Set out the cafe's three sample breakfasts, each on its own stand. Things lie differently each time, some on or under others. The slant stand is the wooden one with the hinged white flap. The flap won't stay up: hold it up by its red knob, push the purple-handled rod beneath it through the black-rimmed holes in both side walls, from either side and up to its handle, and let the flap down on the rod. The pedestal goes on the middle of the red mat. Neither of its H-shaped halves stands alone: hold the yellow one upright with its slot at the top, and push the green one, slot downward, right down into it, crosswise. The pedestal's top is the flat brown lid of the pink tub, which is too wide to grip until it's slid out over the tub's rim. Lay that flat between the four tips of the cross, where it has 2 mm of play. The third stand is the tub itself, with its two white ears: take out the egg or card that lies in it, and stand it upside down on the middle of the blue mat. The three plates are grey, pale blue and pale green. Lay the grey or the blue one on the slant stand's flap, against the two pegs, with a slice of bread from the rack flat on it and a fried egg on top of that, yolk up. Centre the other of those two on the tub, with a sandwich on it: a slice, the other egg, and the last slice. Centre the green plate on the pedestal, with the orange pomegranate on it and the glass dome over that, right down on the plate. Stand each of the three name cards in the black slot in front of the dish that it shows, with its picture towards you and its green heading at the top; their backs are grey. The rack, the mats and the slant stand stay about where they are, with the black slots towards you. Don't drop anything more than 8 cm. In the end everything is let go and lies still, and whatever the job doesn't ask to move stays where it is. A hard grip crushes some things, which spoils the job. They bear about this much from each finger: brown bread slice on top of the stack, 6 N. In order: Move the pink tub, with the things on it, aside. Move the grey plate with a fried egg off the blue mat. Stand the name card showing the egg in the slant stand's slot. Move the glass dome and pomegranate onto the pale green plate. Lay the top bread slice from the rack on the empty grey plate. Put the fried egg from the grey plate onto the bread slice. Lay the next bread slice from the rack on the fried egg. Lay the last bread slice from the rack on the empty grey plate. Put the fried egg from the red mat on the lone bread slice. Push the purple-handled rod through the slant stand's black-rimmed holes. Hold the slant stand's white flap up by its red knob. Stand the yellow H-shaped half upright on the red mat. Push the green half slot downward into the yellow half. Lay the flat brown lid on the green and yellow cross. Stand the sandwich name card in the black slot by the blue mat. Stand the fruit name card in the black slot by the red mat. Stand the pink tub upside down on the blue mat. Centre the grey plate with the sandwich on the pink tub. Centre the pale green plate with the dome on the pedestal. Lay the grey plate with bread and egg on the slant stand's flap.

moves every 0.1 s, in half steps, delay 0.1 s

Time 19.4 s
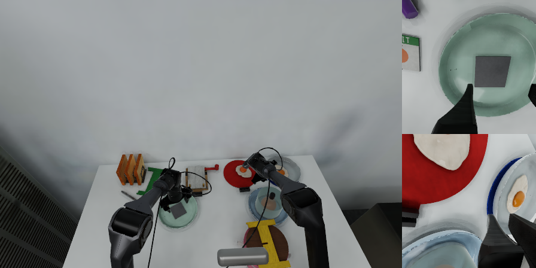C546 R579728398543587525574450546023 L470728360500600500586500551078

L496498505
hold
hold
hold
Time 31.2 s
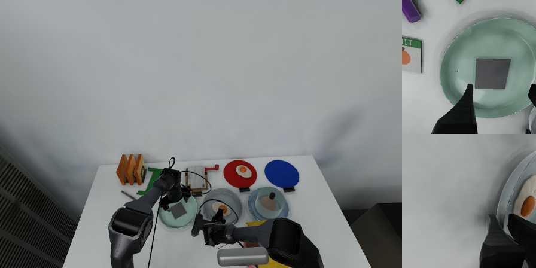C546 R515737344516586549528449581021 L469729360499600501586500552078

L501536496498500499500
L502534497
L502536497
L500528497
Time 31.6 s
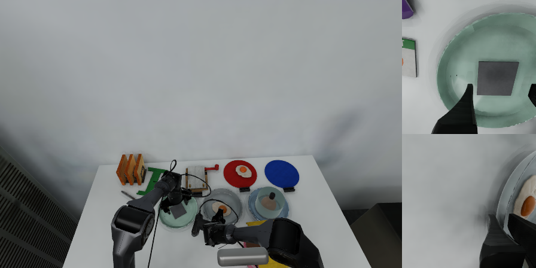C546 R515737344516586549528449581021 L469734360499600500586501552078

L501524498
L501520498
L501522498
L501516498
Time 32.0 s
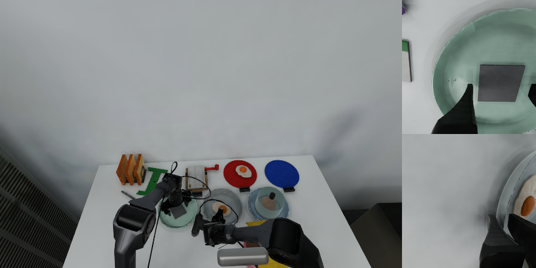C546 R515737344516586549528449581021 L469737360499600500586501552078

L501518498
L501520498
L500520497
L500514497
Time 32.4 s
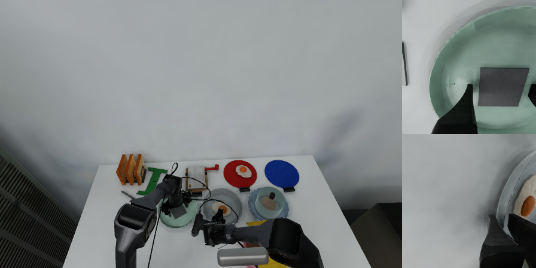C546 R515737344516586549528449581021 L469739360499600500586501552078

L500508497
L501508496
L501508496
L501508496
L501508496
L501508496
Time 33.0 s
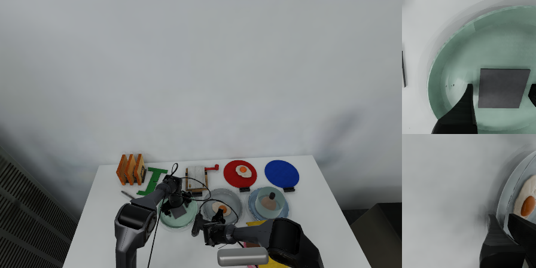C546 R515737344516586549528449581021 L469740360499600500586501552078

L500508497
L500506497
L500506497
L500506497
L500506497
L500506497
L500506497
L500506497
L500506497
L500506497498500499460
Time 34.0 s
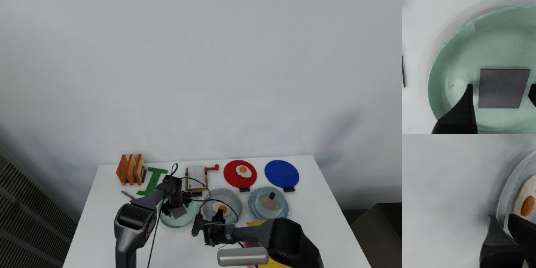C546 R515737344516586549528449581021 L469740360499600501586500551078

L500506497498500499460
L499506494497500500460
L501506496497500500460
L501506496497500500460
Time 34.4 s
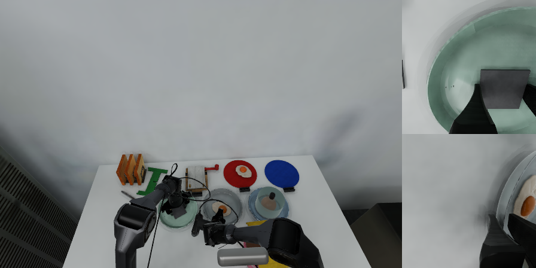C546 R515737344516586549528449581021 L469740360500600501586500552059

L501504496497500500460
L501492496
L501480496
L500454497
L501428498
L502432501
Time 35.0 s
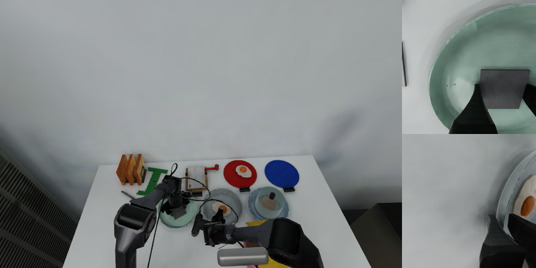C546 R515737344516586549528449581021 L469739359499600498586501552059

L503440510507500498490
L505454514510500497490
L505460514508500499490
L503462512508500499490
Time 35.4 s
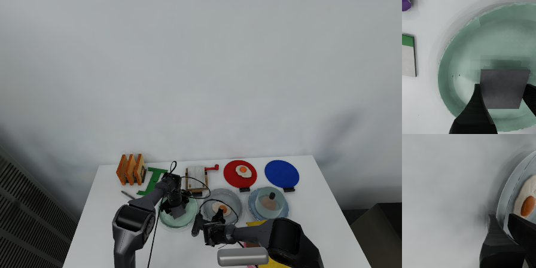C546 R515737344516586549528449581021 L468736358499600497586503552059

L503462512508500499490
L503468512507500498490
L501480508
L499492504
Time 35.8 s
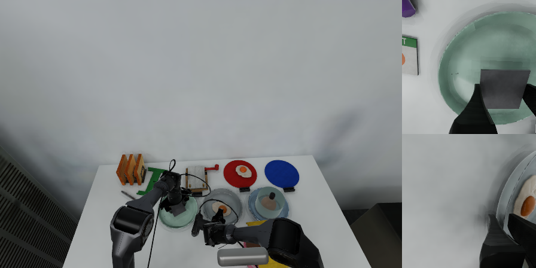C546 R515737344516586549528449581021 L469732360500600500586500552059

hold
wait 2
R496486492 L513474487502500491490
R495472484 L524450476502498481490
R493464477 L531438466503496474490
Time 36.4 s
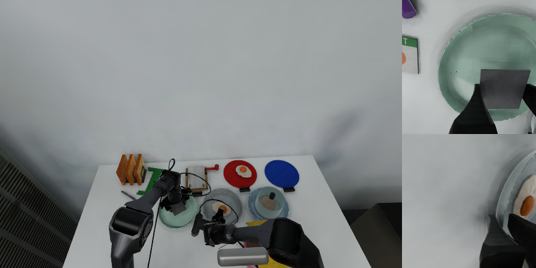C546 R515736344516586549529449581021 L470729360502600501585498552059

R493446469502492504510 L540430452501494466490
R493430467503486510510 L546426442501494460490
R501428470505476519511 L552422437499494456490
R508436473506470525507 L555420436500494454490
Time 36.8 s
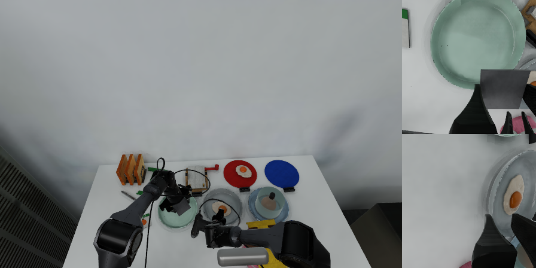C546 R514727340510586550529449581032 L476716353521598504581480555059

R507448478506466528509 L552428439500494457490
R502452481509464527507 L549434444502494458490
R500462487508472522500 L539452457500496467490
R501464488510474523507 L539454457500496467490
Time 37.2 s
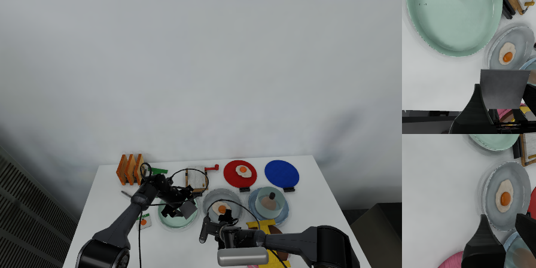C546 R517718335489585552524451584042 L484703344543590508572461557059

R504462488509474525506 L540450455500496467490
R503466490508476522500 L536458460501496470490
R504464488510476523500 L539454460499496469490
R505462487512474524500 L542452456499496466490
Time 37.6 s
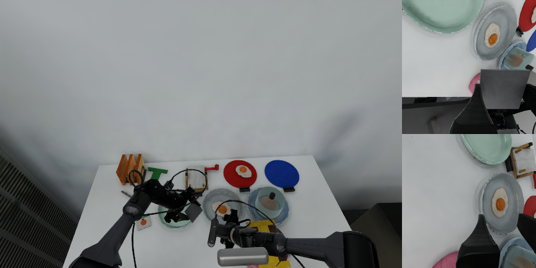C546 R518712332471580553521451585048 L490694338557581510563448558059

R504466488511476521500 L536458460501496470490
R504462485511476521506 L539456457500496467490
R505458484513476525506 L542450456501496466490
R504466485511478521500 L536458464501496470490
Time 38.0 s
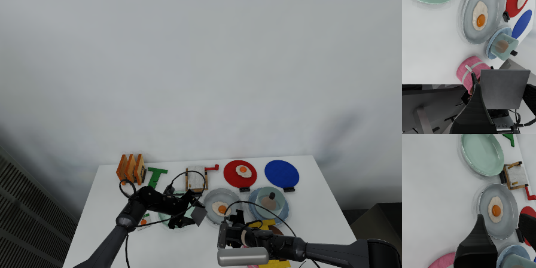C546 R520706330455572552518450585052 L496686331570570512552438559059

R505462481513476525507 L541454461501496466490
R507454478513476528507 L546448454502494461490
R511446473517472534509 L552442449503492457490
R511442470520472536506 L553438448503492454490
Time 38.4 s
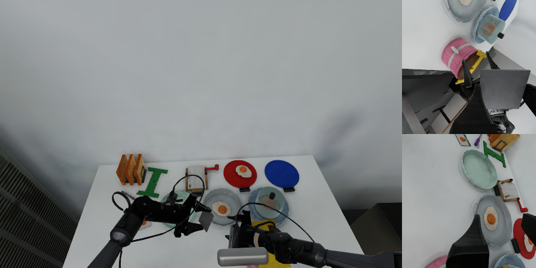C546 R522700327438561550516447583061 L503677323582555514538429559059

R510440467523470536509 L552446449504490452490
R511438466527472534507 L552454449504490452490
R513434464527474534506 L533472470502492468490
R513432464528474532500 L515488494500492484490
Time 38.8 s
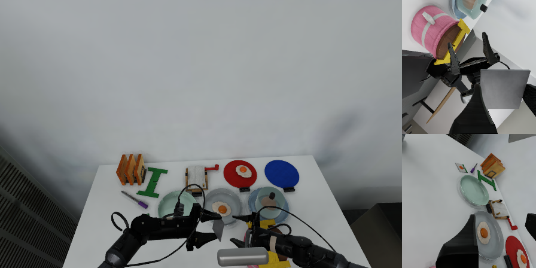C546 R525690322421541546515440579071 L512668313593532518516420558059

R512430461532472527500 L503500505498494496490
R512432459532472525500 L501506506
R507454468520480516500 L500508503
R503460470520480513500 L500508503
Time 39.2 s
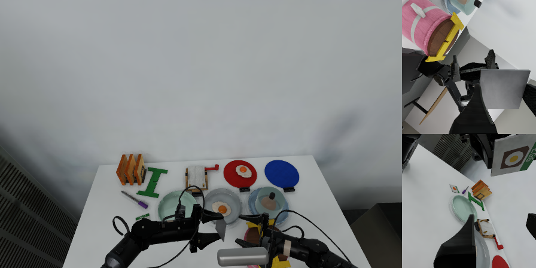C546 R528679317411520540516430570073 L513667313594528520512420558059

R504462475519482512500 L500506503
R504462475520482510500
R500466477518480506500
R498470480515482504500
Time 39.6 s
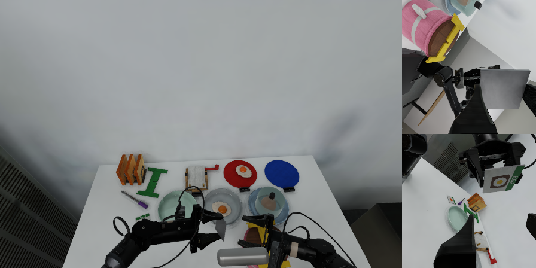C546 R529673313406509534516425564073 L513667313594528521511420559059

R495470484515484504500
R496474489510488503500
R495476493510488503500
R495478493509490502500
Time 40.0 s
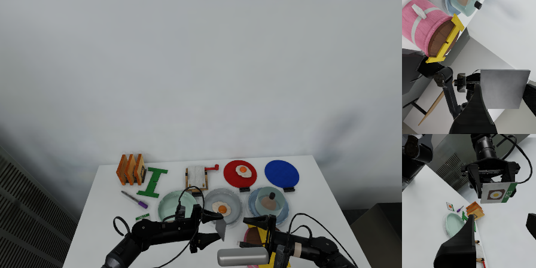C546 R529669310404505527513421560073 L513667313594528521511420559059

R495478493509490502500
R495484496506492502500
R497490500504494501500
R498494503
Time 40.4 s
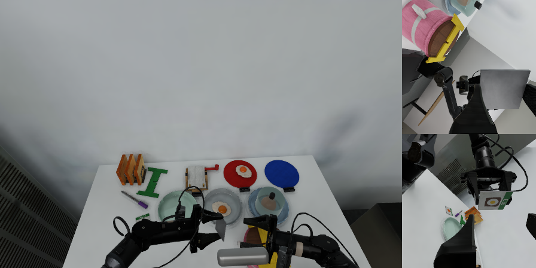C546 R529666309403503523511419558073 L513667313594528521511420559059

R498496506
R498496506
R498498506
R498498503
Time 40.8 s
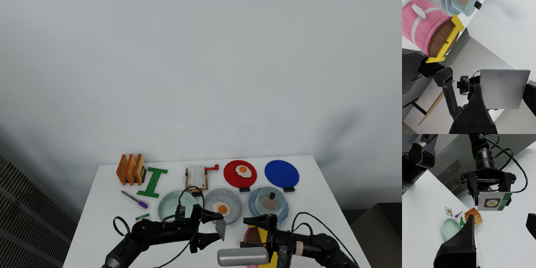C546 R529666309402503522511419557073 L513667313594528521511420559059

hold
hold
hold
hold
